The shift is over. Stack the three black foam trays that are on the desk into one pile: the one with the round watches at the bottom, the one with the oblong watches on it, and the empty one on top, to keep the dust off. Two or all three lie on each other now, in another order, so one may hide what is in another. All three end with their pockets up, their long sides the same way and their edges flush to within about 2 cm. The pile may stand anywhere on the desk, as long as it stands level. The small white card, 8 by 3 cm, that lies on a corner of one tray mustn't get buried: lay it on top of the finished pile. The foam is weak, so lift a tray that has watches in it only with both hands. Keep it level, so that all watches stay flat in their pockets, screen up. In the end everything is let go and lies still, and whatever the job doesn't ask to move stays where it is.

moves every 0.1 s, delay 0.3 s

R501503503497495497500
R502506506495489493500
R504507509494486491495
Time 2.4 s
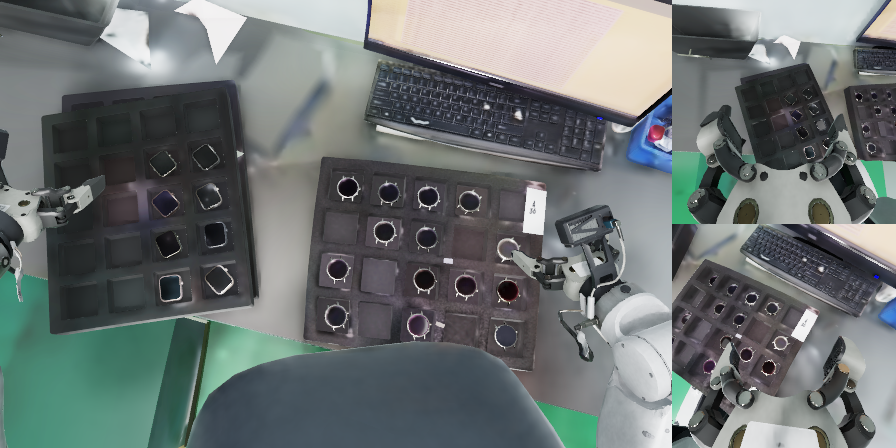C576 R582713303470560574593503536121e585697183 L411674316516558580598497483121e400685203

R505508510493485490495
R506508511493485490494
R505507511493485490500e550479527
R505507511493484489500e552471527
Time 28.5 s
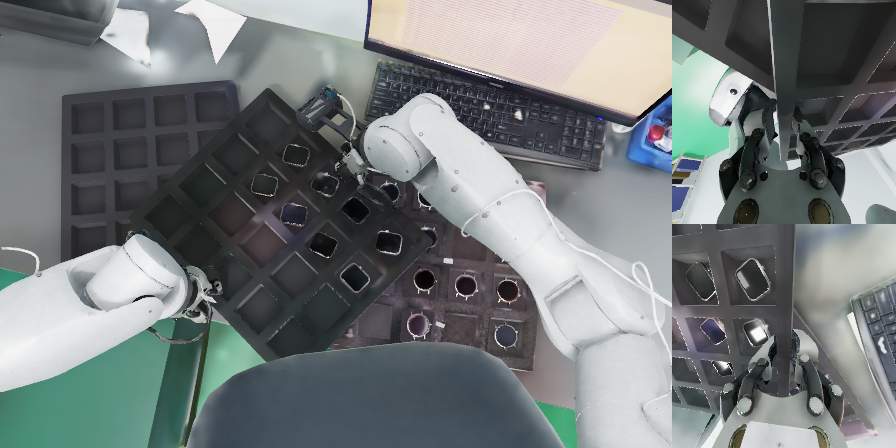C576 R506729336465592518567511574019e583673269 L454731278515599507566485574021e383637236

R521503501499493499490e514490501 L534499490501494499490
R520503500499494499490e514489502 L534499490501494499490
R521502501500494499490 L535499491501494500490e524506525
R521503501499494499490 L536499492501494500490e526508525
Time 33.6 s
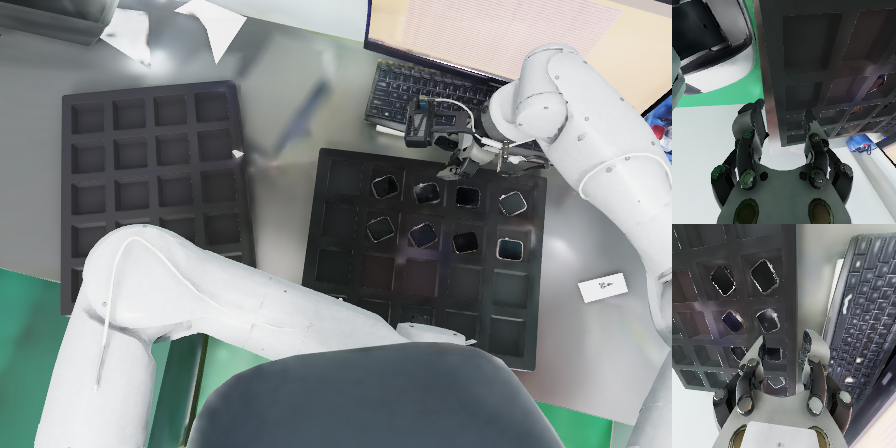C576 R547721333462593496520512597051e608653267 L529721261508599514519485597049e449642273

R530502479499512497507 L470499520501509502500e471482501
R530501479499512498505 L470499520501509502500e473481499
R529500480500512498508 L470498521501508502500
R529501480500512497505 L470498521501508502500
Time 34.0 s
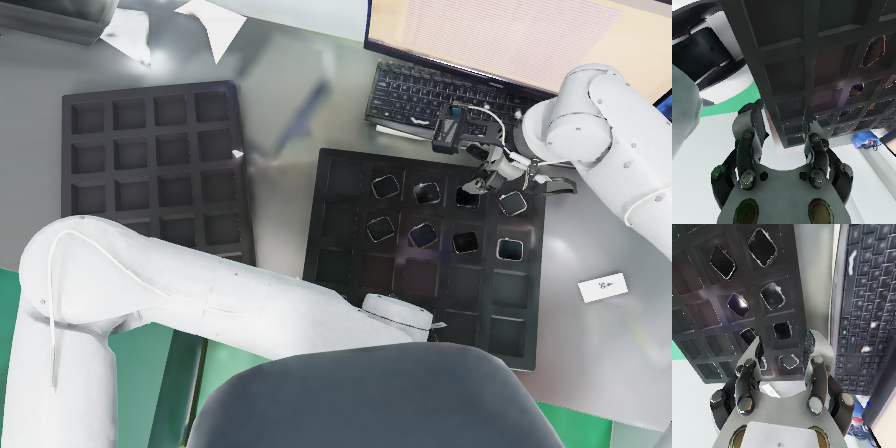C576 R559719326467594502537511592059e619650257 L518720268507599513532485593049e438636273

R529501479499512497507 L470499520501508502500
R529501479499512498505 L470499520501509502500
R529500480500512498507 L470499520501509503500
R529500480499512497505 L470498520501508503500
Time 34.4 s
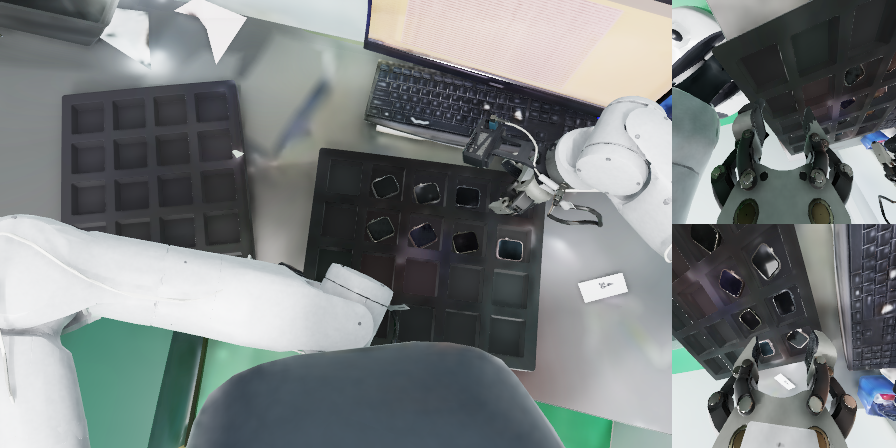C576 R569719320470595507551510585066e627648248 L507720275506599513543485589049e428631272

R529501479499512497507 L471498520501508502500
R529501479499512498505 L471498520501508502500
R529501479499512498507 L470499520501508502500
R529501479500512497506 L470499521501508502500
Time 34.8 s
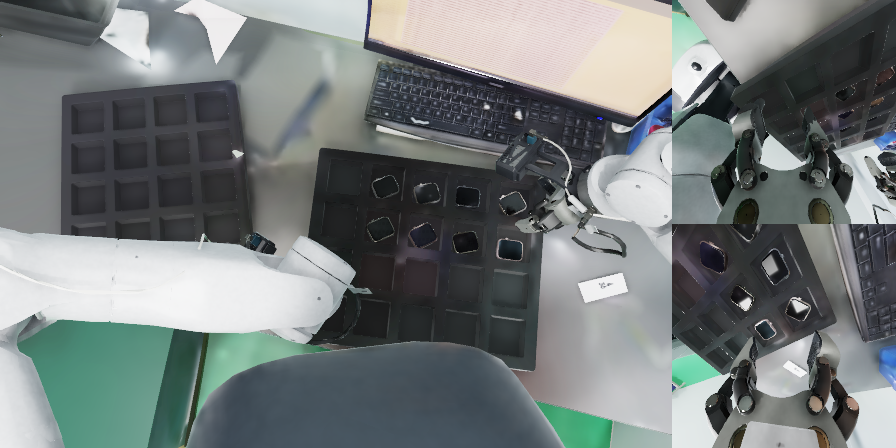C576 R581719312475596511566508575074e633644237 L495720282504599513556486582049e418628268

R528501479500512497508 L470499520501508502500
R529501478499512497505 L470498520501508502500
R529501479499512497507 L470499520501507502500
R529501479499512497505 L471499521501507502500e487487490
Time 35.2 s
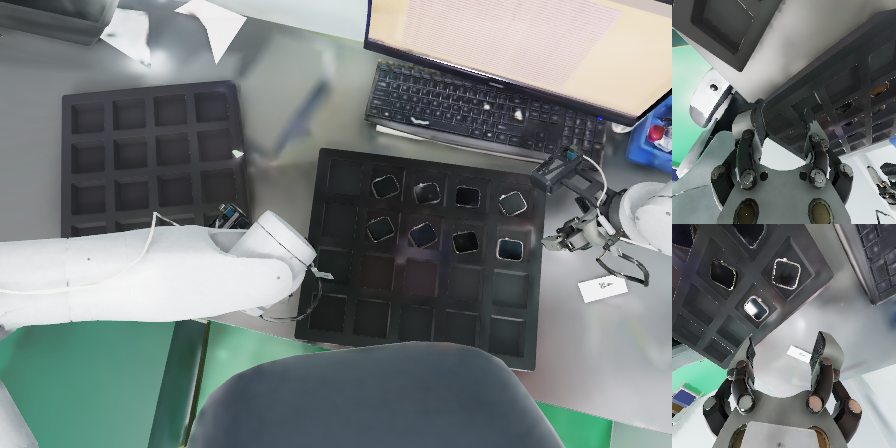C576 R594719304482597515579506560084e637639225 L481720291503599514568488572049e408626263

R529501479499512498507 L472499519500508502500e490485492
R529501479499513498505 L468497522501509503500
R529504479499513497507 L469498521501508502500
R528507479499512497505 L469499520501507502500
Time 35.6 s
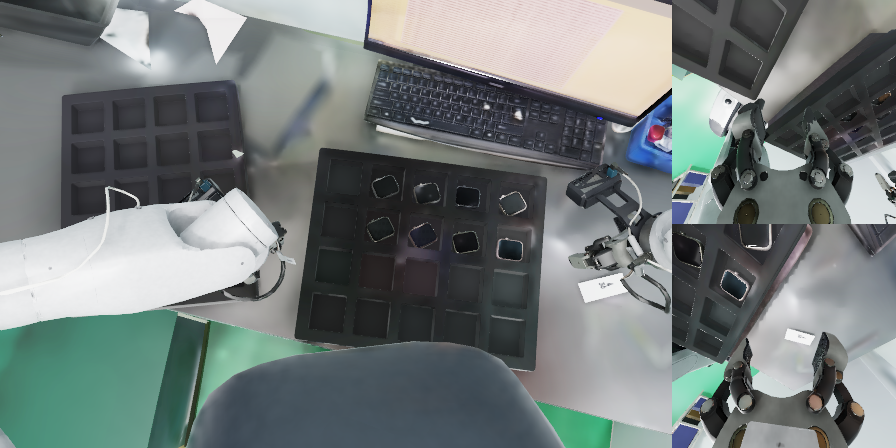C576 R606719296488598516589503546091e638634215 L469720298502599514578490562049e402624259

R523516481499510498506 L468498520501508503500
R520523484499508498500 L468498520501508503500e502477496
R513530489499505498500e500496505 L470498521501508502500e506473498
R507533494e501500511 L467497522501508504500
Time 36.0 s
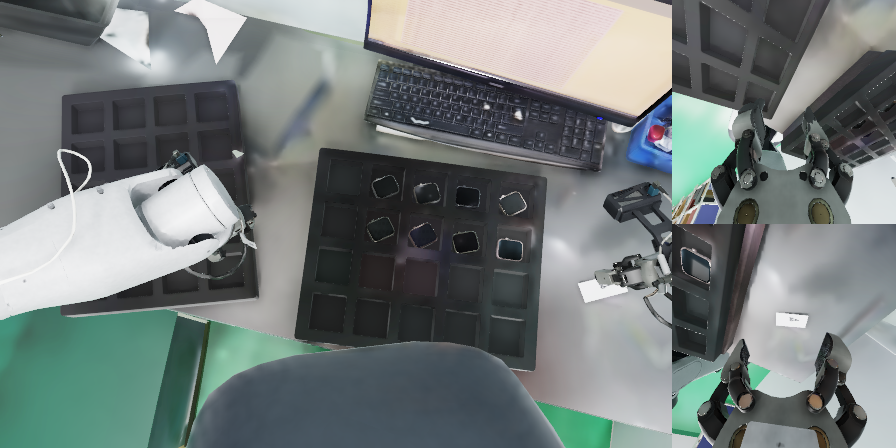C576 R617722289494598518595501530099e638631209 L457720305501599515586492551049e400618256

R501535495 L467497521501508504500
R500536497 L469498520501508503500
R499522498 L469498520501508502500
R499508498 L469498520501508503500
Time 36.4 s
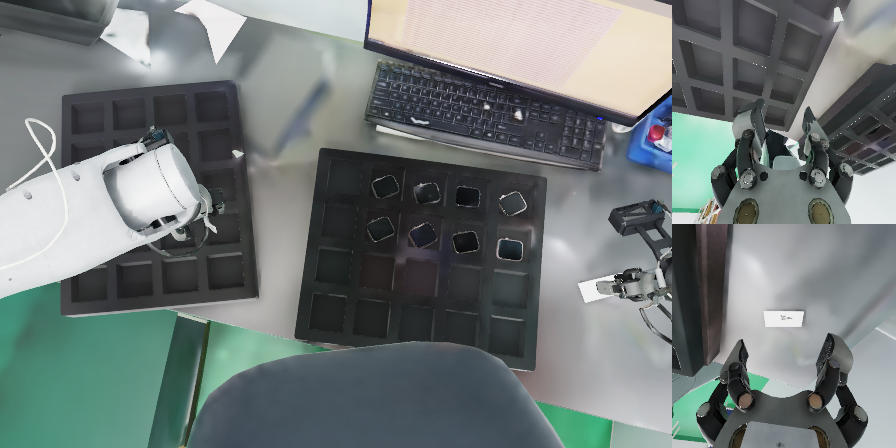C576 R621734287497598518597499525100e638630210 L445720313500599515592494539049e401612255

L469498520501508503500e504494501
L470498520501509503500
L469501520501508503500
L470504519501507503500
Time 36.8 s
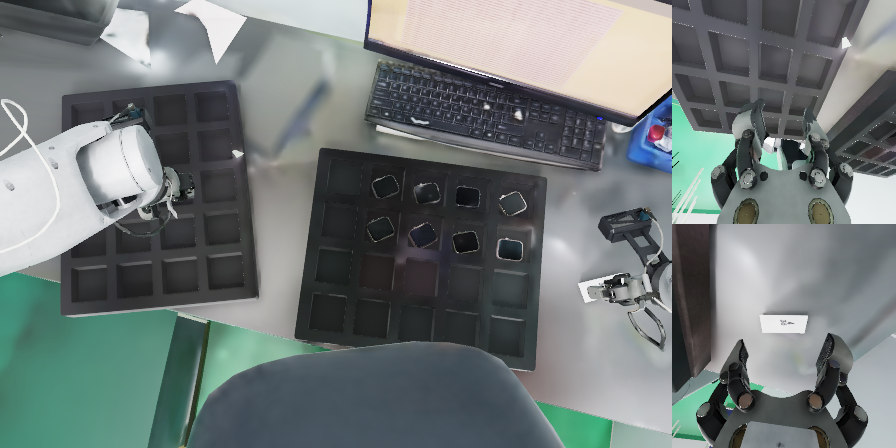C576 R621740286496599517597499526100e638632213 L434720319500599516596496528049e402609255

L482505510500504502500
L488511506500503501500
L491516506500503500500e499515504
L488518505500502501500e499517504
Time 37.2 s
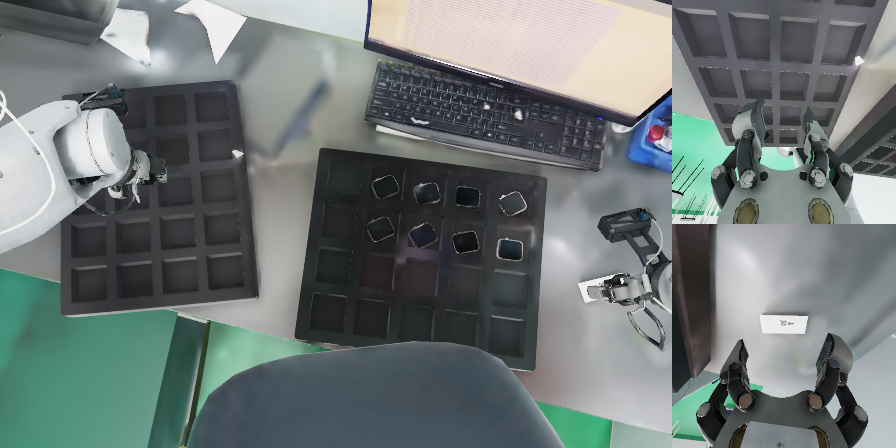C576 R621740286496599517597499526100e638632213 L422721327498598517599500516049e403611257

L495510503
L498508501
L501509501
L501511500
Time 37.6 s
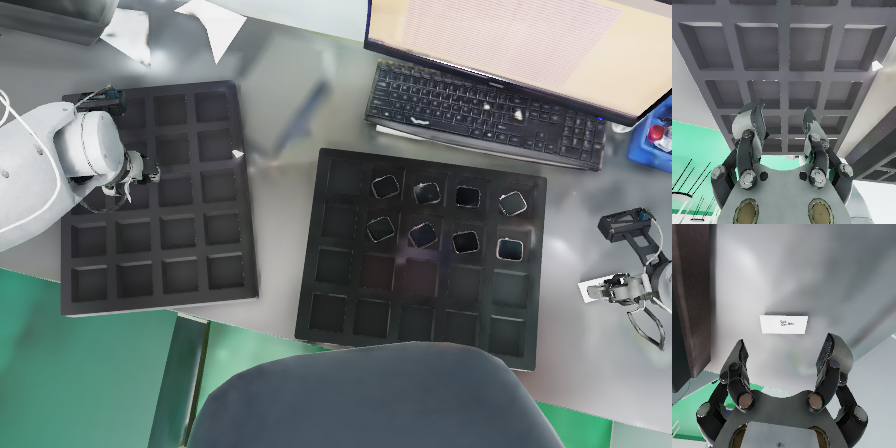C576 R621740286496599517597499526100e638632213 L418726329498598518599500512049e403615258

L501508500
L501506501
L501506501
L501506500
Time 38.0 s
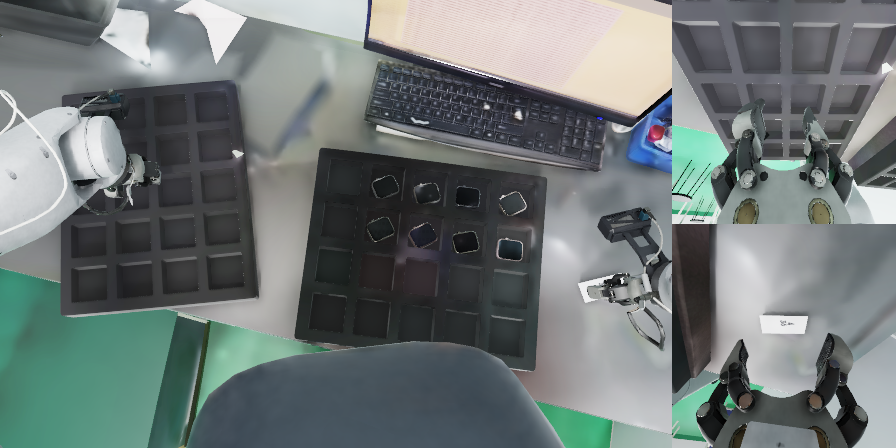C576 R621740286496599517597499526100e638632213 L418730329497598518599500512049e404617259

L501506500
L502505501
L502502501
hold
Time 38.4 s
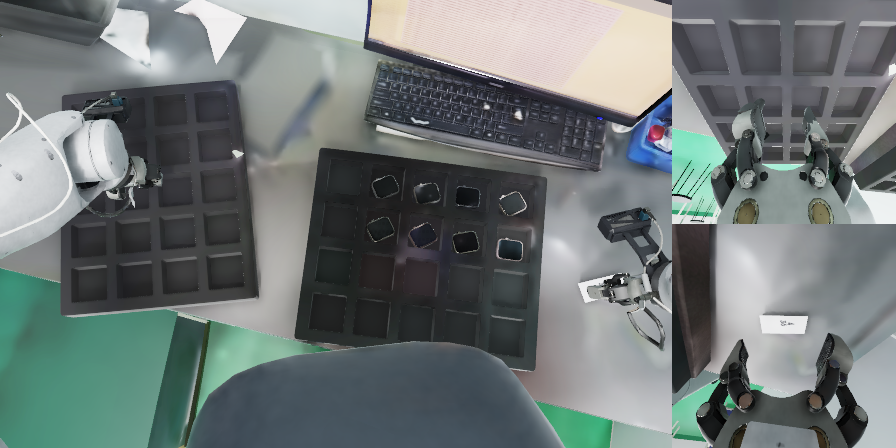C576 R621740287496599517597499526100e638632213 L417733329497598518599500512049e404619260

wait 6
R499509500 L501507499
R499517499500501500500 L501515499
R499525496 L502523498
R499528497499501500500 L502525498
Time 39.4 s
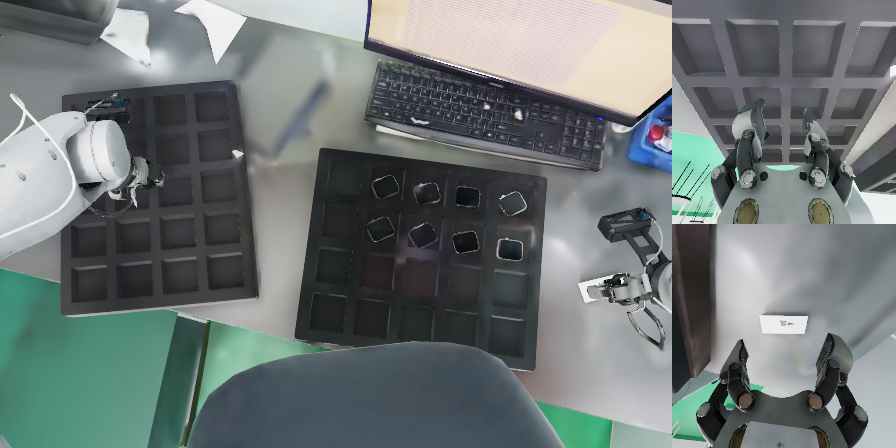C576 R621741287497598518597499526100e638633214 L418734330498598518599500512050e405621260

R499523497 L502520497
R499516497 L501515498
R500508498 L500507500499501500460
R499503498 L500503499499501500460
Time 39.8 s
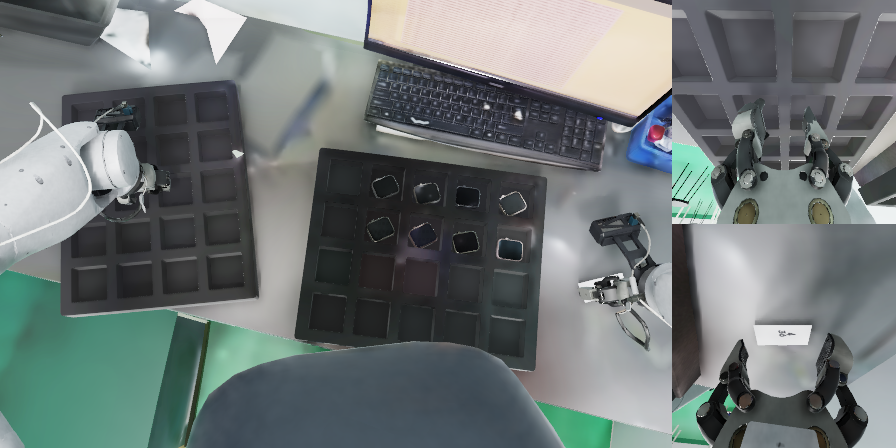C576 R620750287497598517597499524100e638636217 L419743329498598518599500512050e406625262

L499501500500500501463
L499501499500500501482
L499501499500500500484
L500501499500500500484
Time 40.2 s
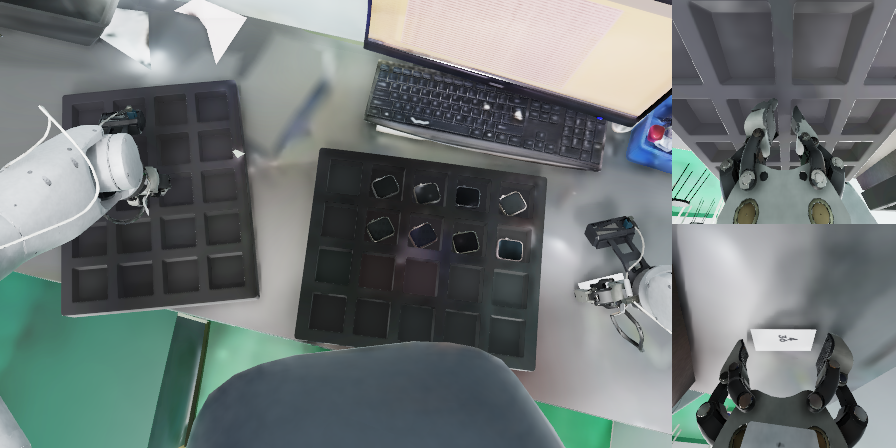C576 R621752286497598517597499524100e638637218 L419744329498598517599500512018e407627263

L500501499500500500484
R500500499500501500460
R500500500500501500460
R500500500500500501460
R503499499500500500462
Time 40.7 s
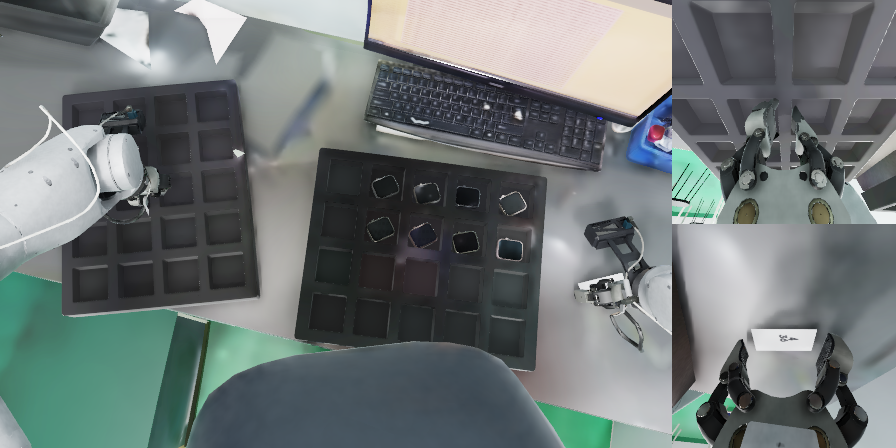C576 R620752286497598517597499524089e638637218 L419744329498598518599500512017e407627263

R502499499500501499475
R501501497499501499488
R502501498
R503501498
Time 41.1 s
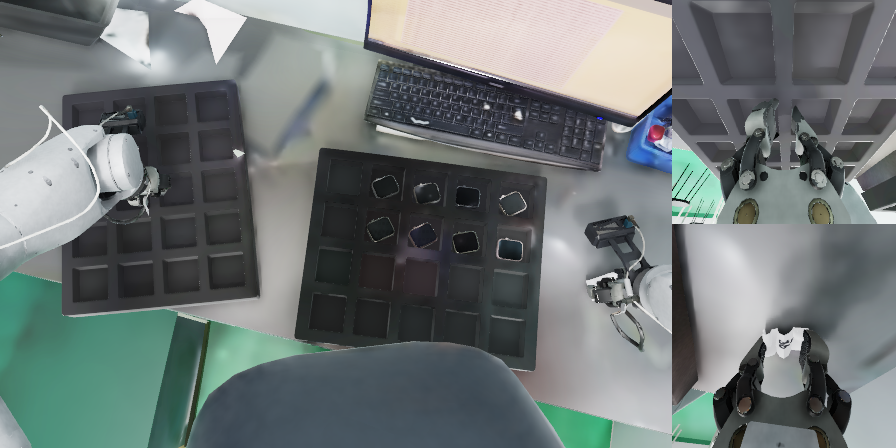C576 R620751286496598518597499524040e638637218 L419744329498598518599500512017e407627263

R503501498
R503501498499500500507
R503501498
R503501498 L500493499
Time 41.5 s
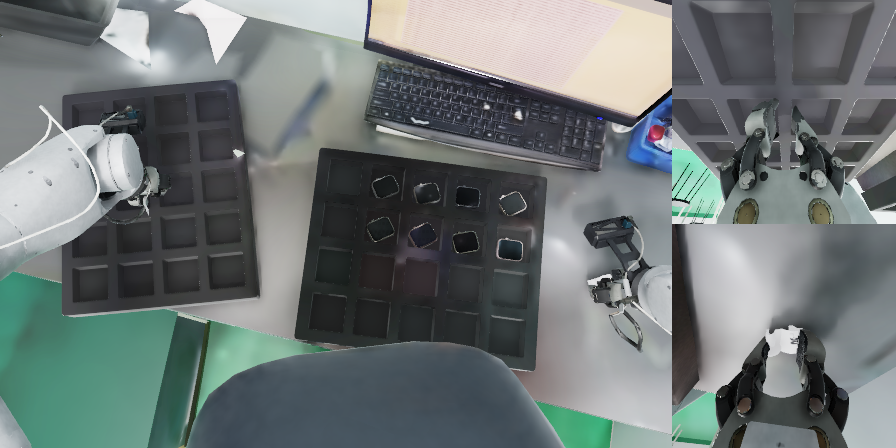C576 R619751286496598517597499524039e638637218 L419744329498598518599500512017e407627263

R502501498 L500486499
R502497498 L499472501
R502495498 L499465503e487482490
R501495500 L500472504e489488491
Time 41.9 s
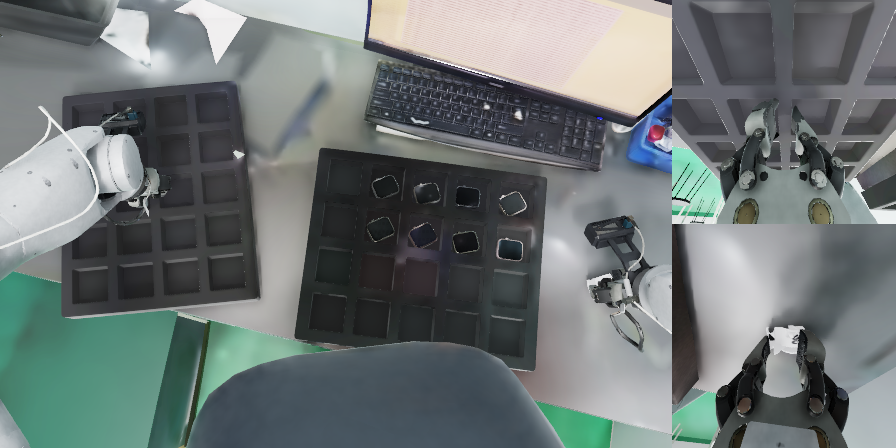C576 R620751286496598517597500524038e638637218 L419742328498599517599500512017e406625262

R499492503 L502477504
R499490503 L502479502
R499490504 L500479503
R499492503 L500483502
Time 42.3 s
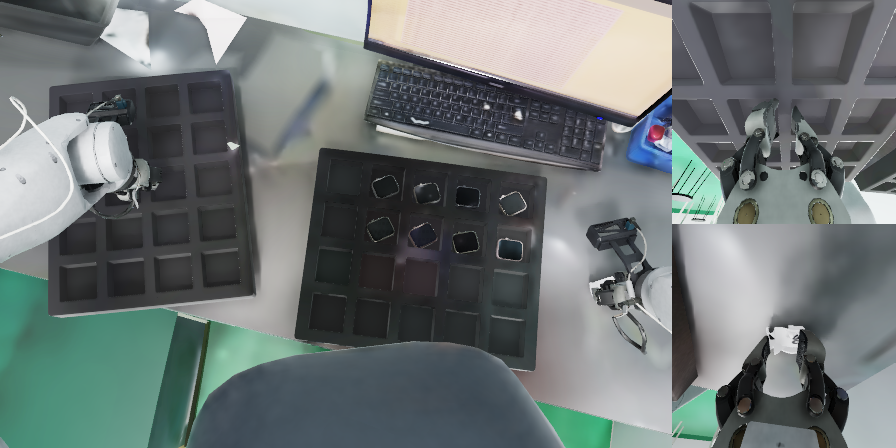C576 R620750285497599516597499524038e638636217 L419732328498599517599500512017e403619259

R499493503 L499486501
R500495503 L500491502
R500495503 L500492502
R499495503 L500492501
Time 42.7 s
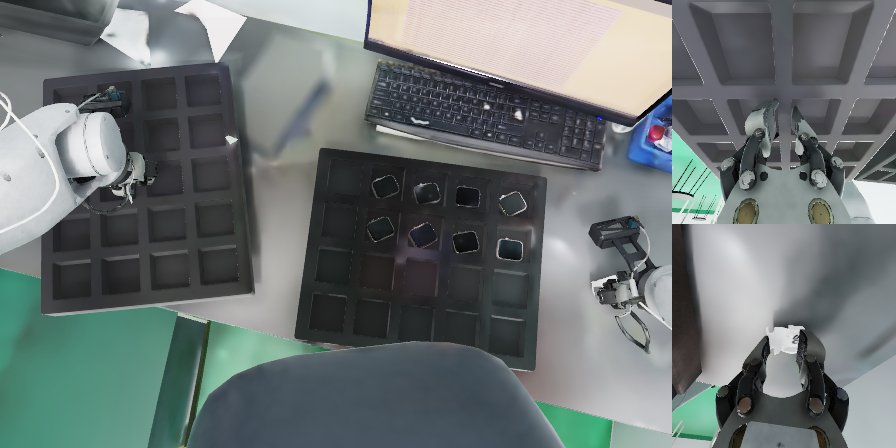C576 R620748285497599516597499524038e638635216 L419726329498599517599500512017e402616257

R498494503 L500491502
R498494503 L499491501
R499495503 L499491501
R499495503 L499492501
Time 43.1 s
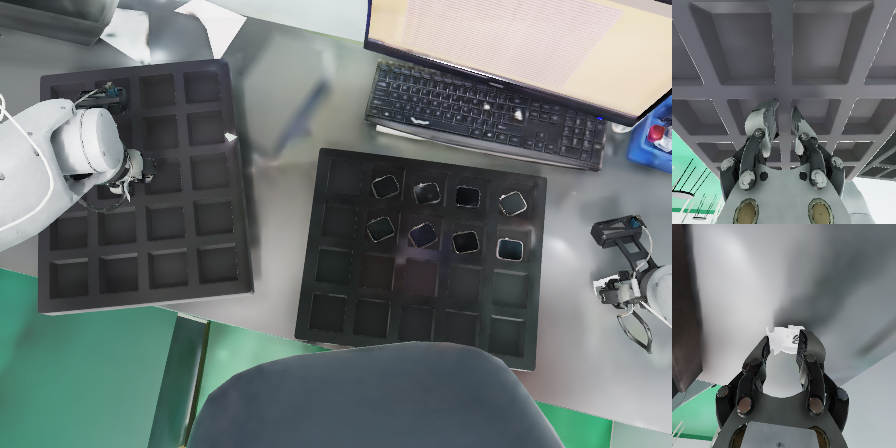C576 R620747285497599516597499524038e638635216 L419723329498599517599500512017e401614257

R499496502 L500495501
R499497503 L499497501
R499497503 L499498501
R498497503 L500498501
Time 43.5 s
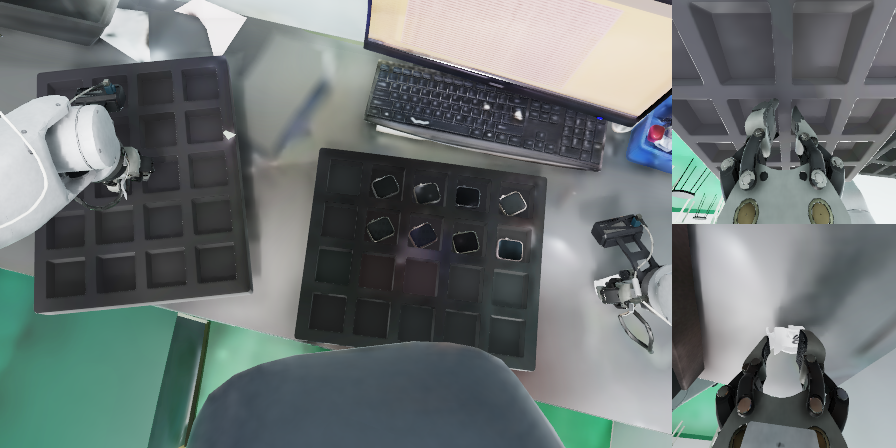C576 R621746285497599516597499523038e638634215 L419721329498598517599500512017e401613256

R499498502 L500497502
L500497502
L500498502
hold
hold
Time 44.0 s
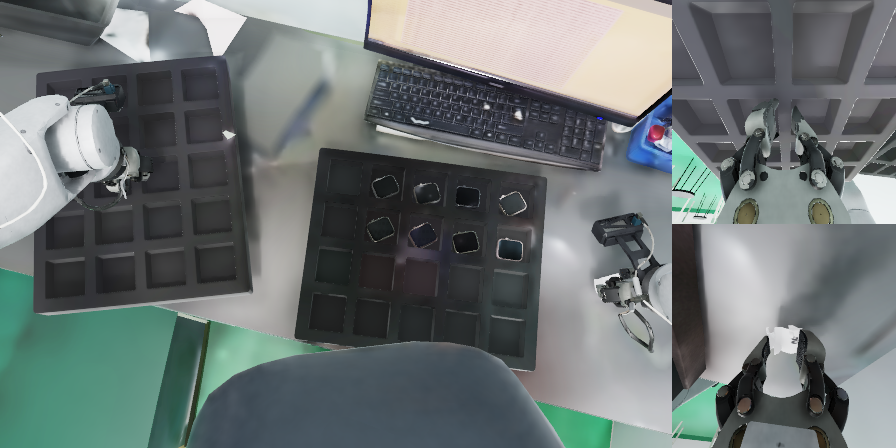C576 R620745286497599516597499524038e638634215 L419721329498599517599500512017e401613256

hold
L510499498500504500490
L520500495500508500490
L530500491500512500490
L532500490500514500490
L534500490500514500490
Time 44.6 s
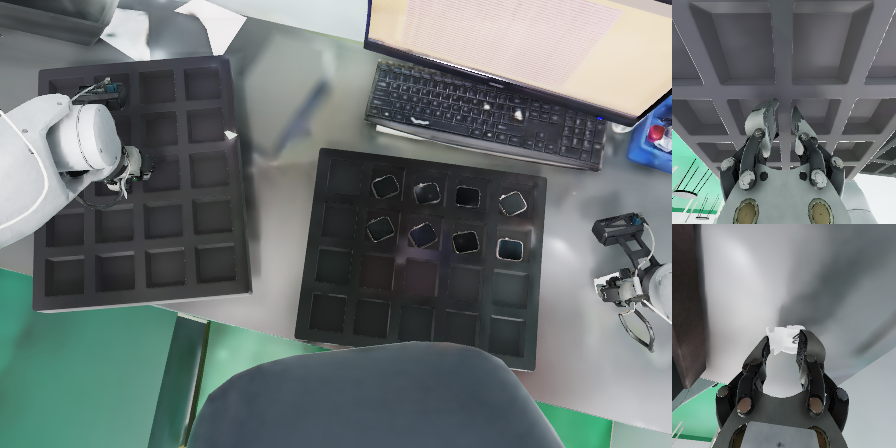C576 R620745286497599517597499524038e638634215 L421721329498598517600500508017e402613256

L534501490500514500490
L534501490500514500490e504503504
L533500490500514500490e504504504
L535502488499514499490
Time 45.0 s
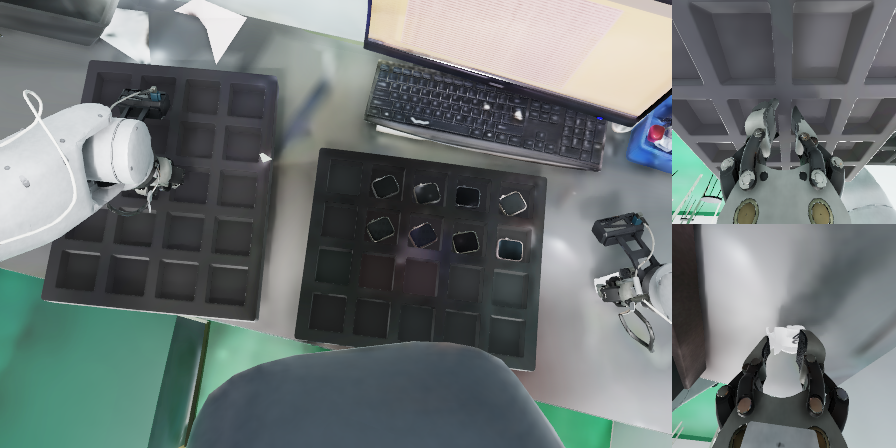C576 R620745286496599517597499524038e638634215 L436721325502598518599501486017e405611258

L534502488499514499490
L534502488499514500490
L533502488499514500490
L534501488499514500490e510505507
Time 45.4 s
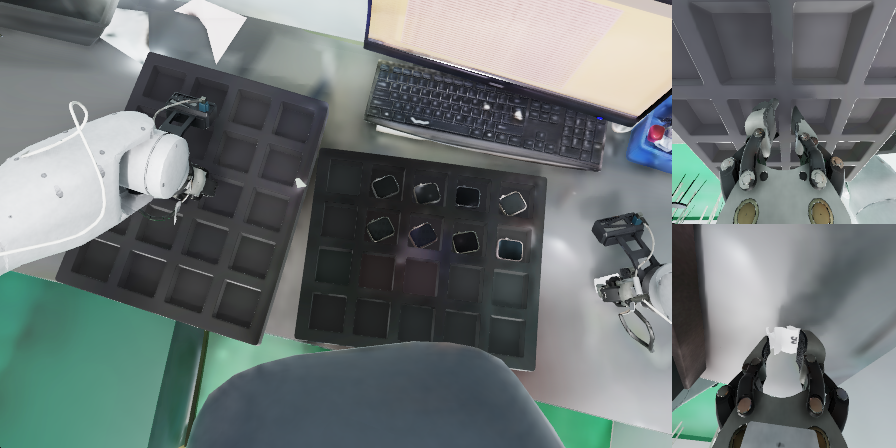C576 R620745286497599517597499524038e638634215 L449720322506598517594500467017e408611260

L533501489500514500490e509506507
L535503488499514499490
L534503487499514500490
L533502488500513500490
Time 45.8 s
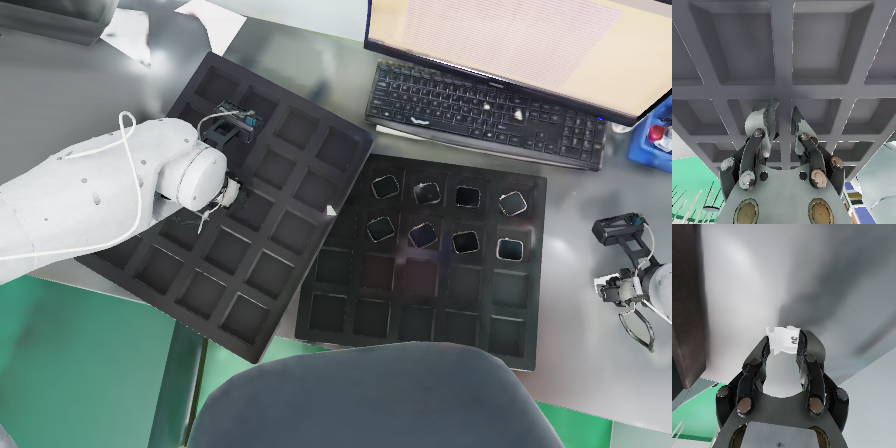C576 R620745286496599517597499524038e638634215 L462720319509598516586501448017e413611263

L533502488499514500490
L534502488499514500490
L533502489500513500490e514509507
L533502489500514500490e513511507
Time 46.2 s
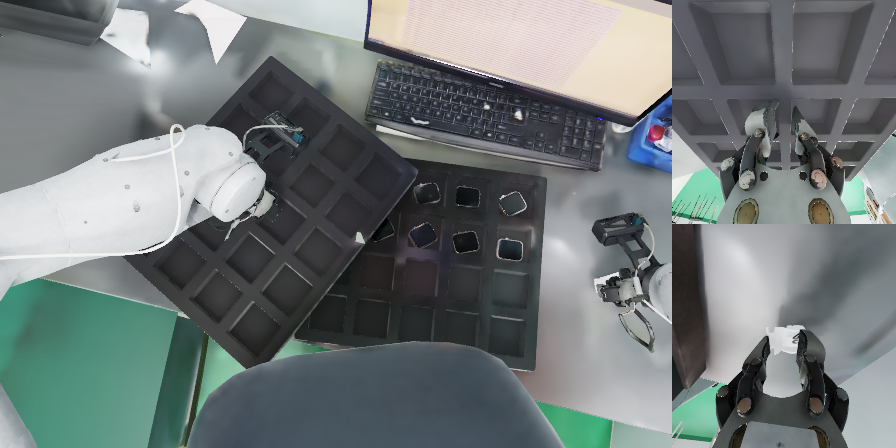C576 R620745286496599517597499524038e638634215 L476721315512598513573500432017e419612266

L534502488499514499490
L533501488499513500490
L532501489499513500490
L533502489500514500490
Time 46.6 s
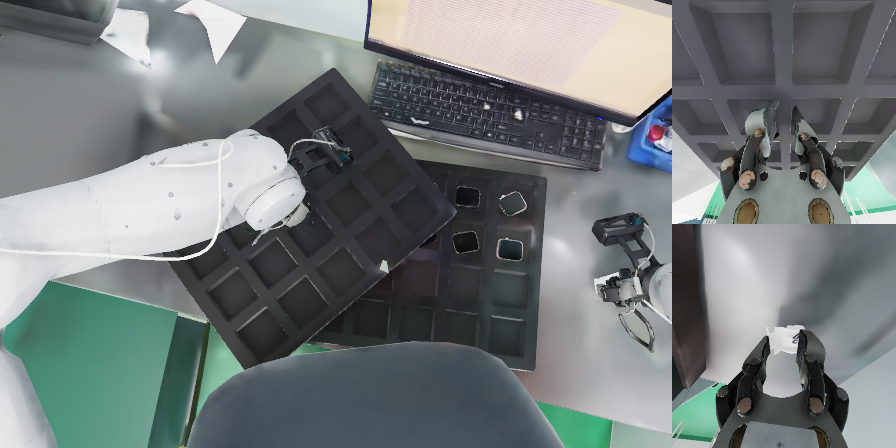C576 R620745286496599517597499524038e638634215 L490721312514598511558500418017e426614269

L533502490500514500490
L533502489499514500490e519512504
L532502489500513500490e519513504
L534502488499513499490
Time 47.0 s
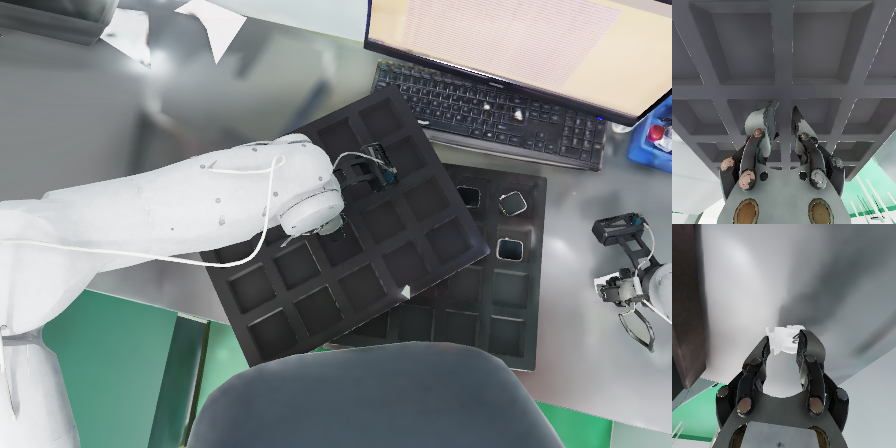C576 R620745286496599517597499524038e638634215 L503721308516598507540500408017e435616272

L534501488499514500490
L533501490500513500490
L533502489500513500490
L532502489500513500490e523514500
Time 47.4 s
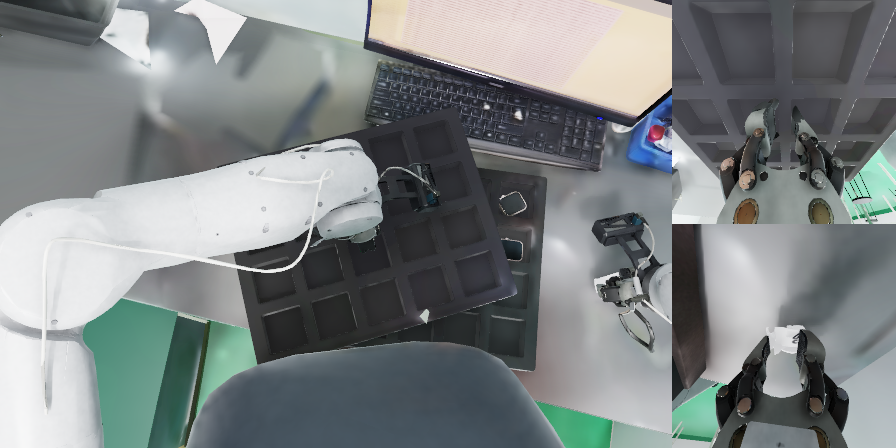C576 R620745286496599517597499524038e638634215 L517721305517599504521500402017e444619273

L533501488500513500490e522517499
R500488500 L534502488499513499490
R500476500 L534503488499514499490
R500467502 L521507493499508500490
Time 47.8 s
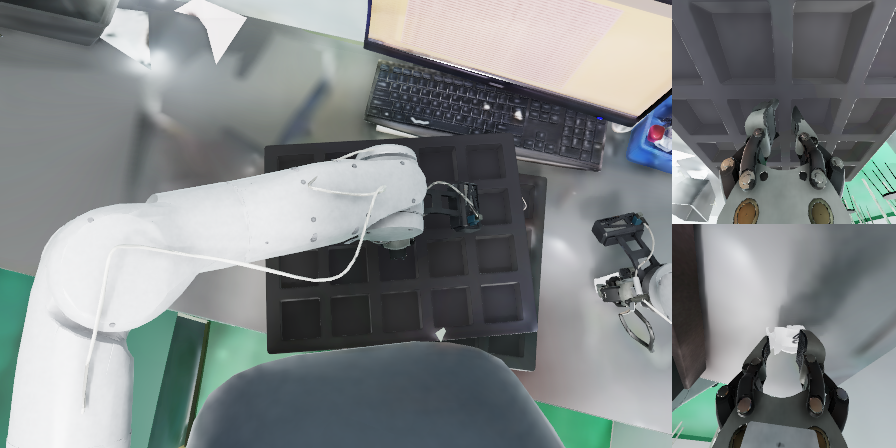C576 R620745286496599517597499524038e638634214 L530721301517599501501501400017e455623273

R500464502 L510511496
R500463503501501500500 L504514498500501500490e501518500
R497464508501504500500 L502512497e498518501
R494465512502506499500 L502508495
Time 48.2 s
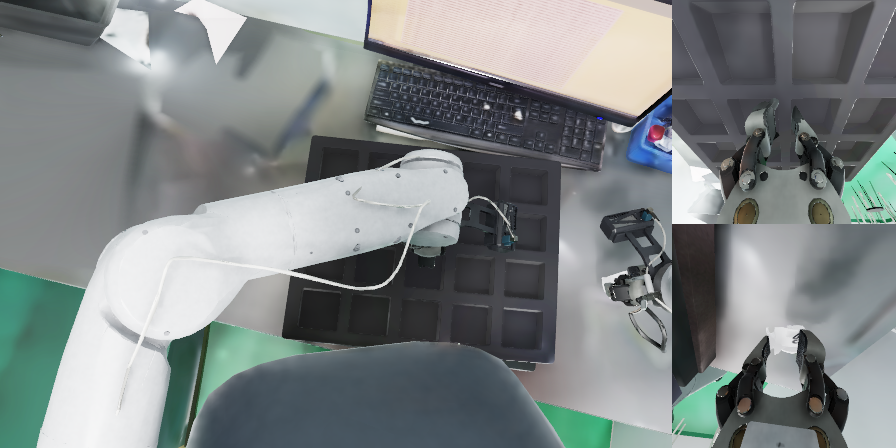C576 R620734285496599516597500524038e638631211 L539722299517599498489500401017e462627272

R494473511502505499500 L500505498
R488480514501506500500 L499504499499500500534
R483484518500509500500 L499503499499500500534
R473488522501507501500 L500502499499500500527
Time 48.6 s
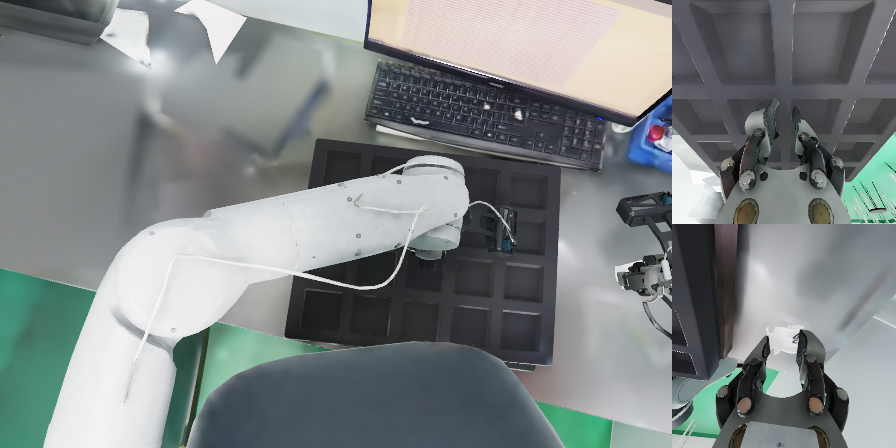C576 R618721288498599517598499517038e638629208 L540725298517599498487501401017e462631272

R469492521501506501500 L500502498499500500509e496509501
R467496519500504501500 L499491497e492504502
R466498518501503501500 L500478498
R466500517501503500500 L493469503501498499506
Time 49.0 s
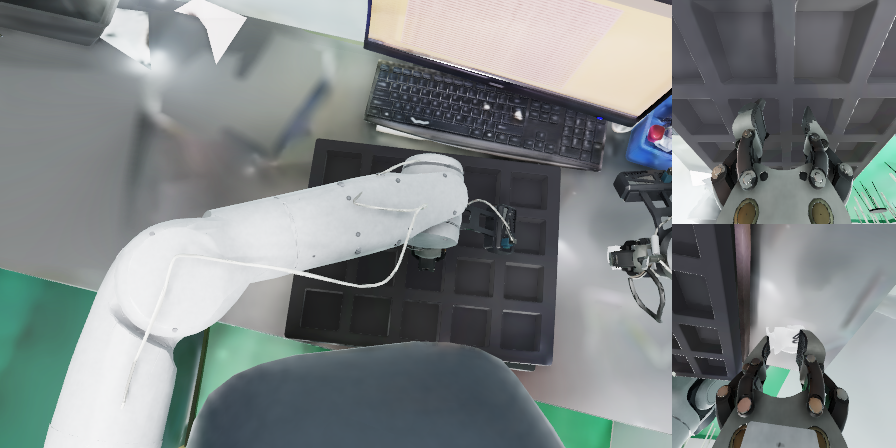C576 R610716295500599517600499504038e638633214 L540726299517599498487501401049e462631272

R466500516500503500500 L485468506501496499506
R465500516500502501500 L475475509501495499513
R466500517501502501500 L471483510501494499510e464496504
R467500517501503500500 L469487509500493499516e463501503
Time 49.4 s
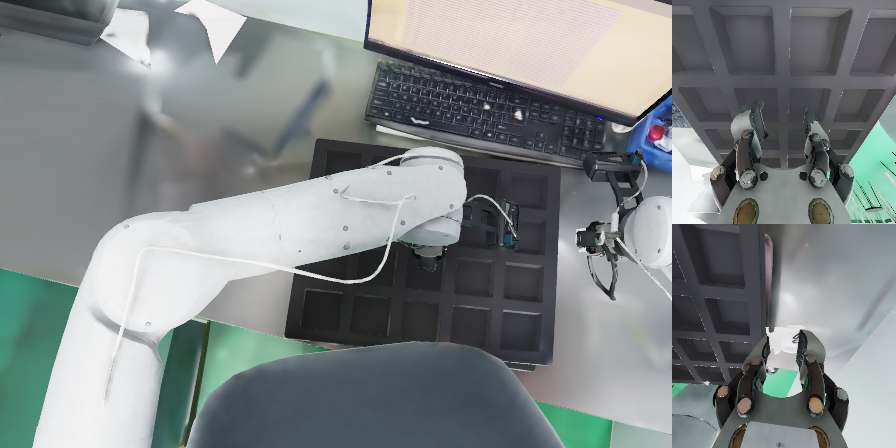C576 R597715301502599517600499498038e637639224 L537716298518598498491499400055e455629273

R466500517500503500500e488521530 L470489507499493498511
R465500516500503501500e486520531 L469489508500493498516
R465503515500503502500 L469488510501493498511
R468507514500503501500 L469488509501493498515
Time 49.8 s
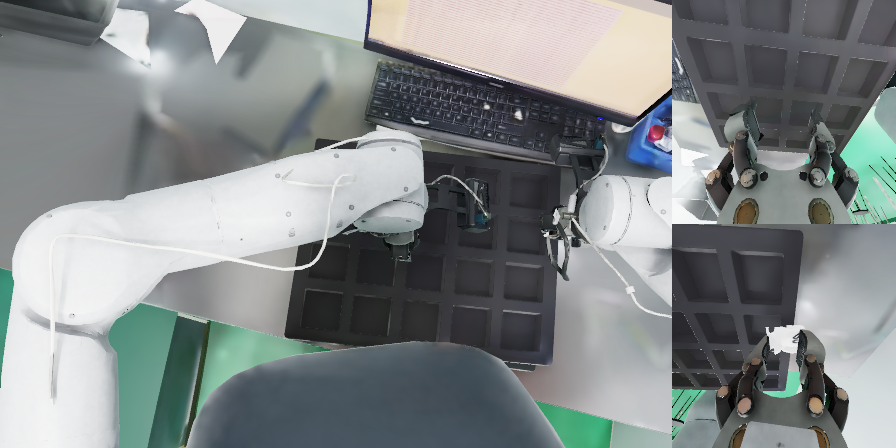C576 R585714307503598517600498493038e633645236 L525710302520598500500500400073e442625273

R469509514500503500500 L469488509500493499510
R480515508 L469488509500493499516
R486522500 L469488510501492498511e468503492
R497516498499500500540 L469488510501492498516e468505490
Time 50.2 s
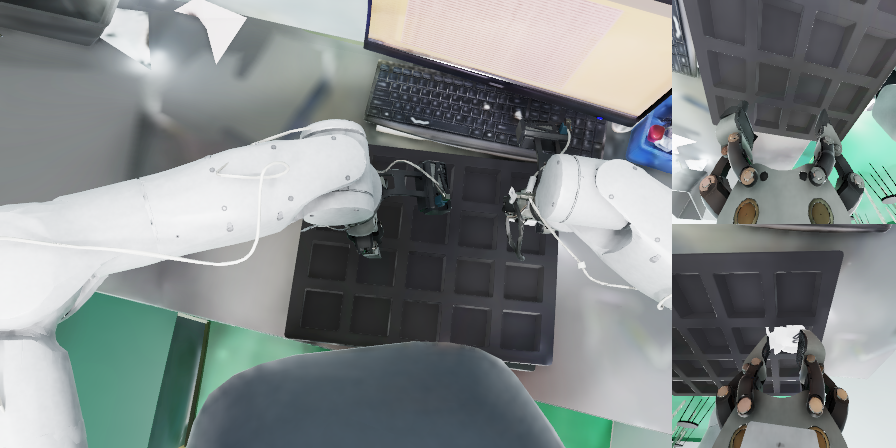C576 R573716313505598518599498488038e628652245 L512706305522597502511500401091e429623271

R499506500499500500540 L469490509500493498511
R500502501500500500540 L469490509500493499515
R499501500500500500532 L469489509500493499510
R499501500500500500520 L482492506501496499506
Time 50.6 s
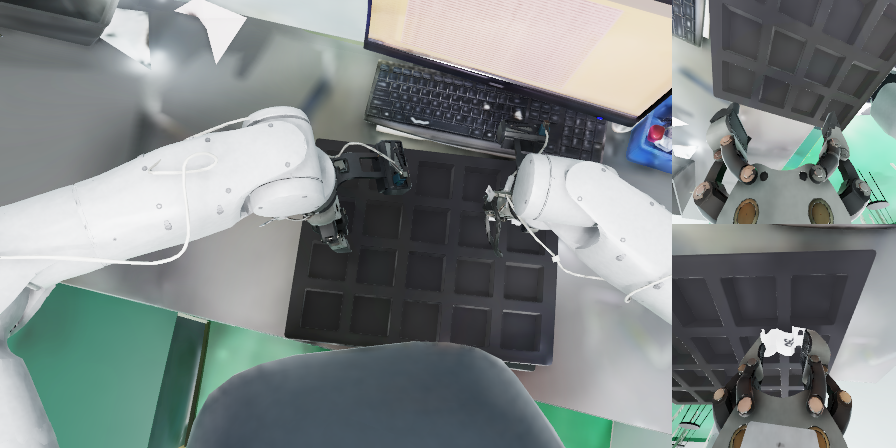C576 R570721313503599517599499487069e624658247 L499701308525597506522500402110e417623267

R499501500500500500509 L493497502
R500488500
R502475499 L499499501
R512469500505501500505 L499499502
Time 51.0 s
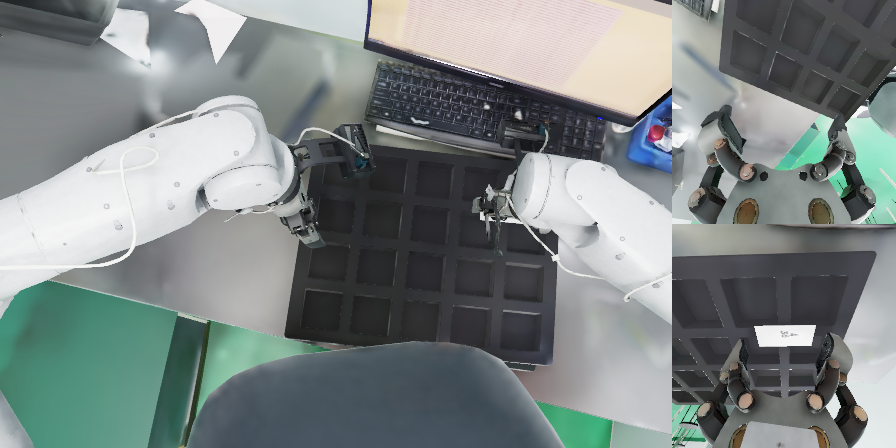C576 R570721313503599517599499488101e625657247 L492699310526596507528500404120e410622264

R521470498507501499505 L499499502
R528475493507501498508
R529478492507500498506
R519488495504500499500
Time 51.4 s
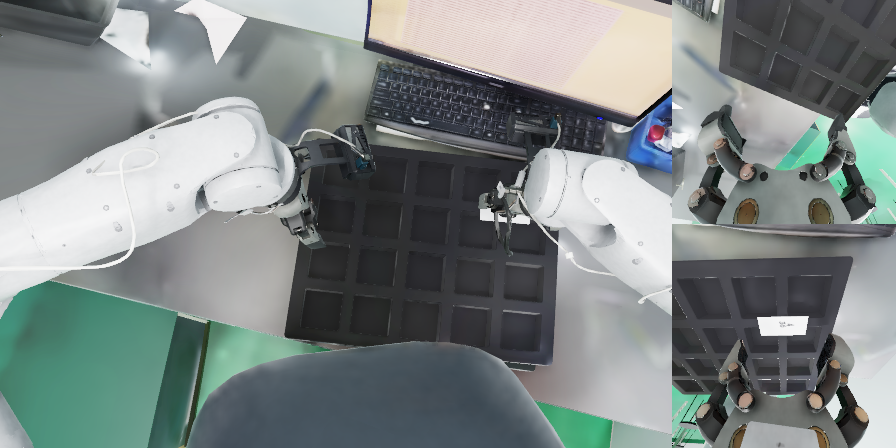C576 R573711312503598521599500487105e627654244 L492699310525596508528500404120e410622264

R517489495503501499506
R517488495504500499505e510481481
R519486496505500498500e509480480
R514491498503501499500
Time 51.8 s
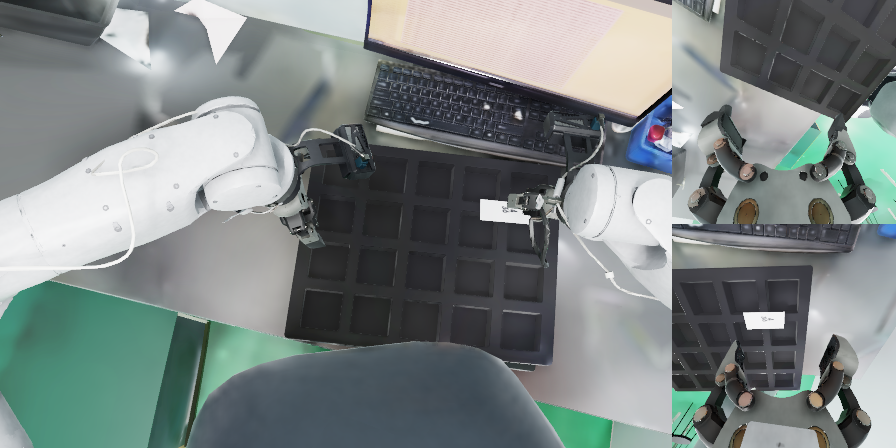C576 R581704310504596528599500487112e633648235 L492699310525596508528500404120e410622264

R510492498502501499506
R510493497502500499506
R509493498
R509495498502501500500
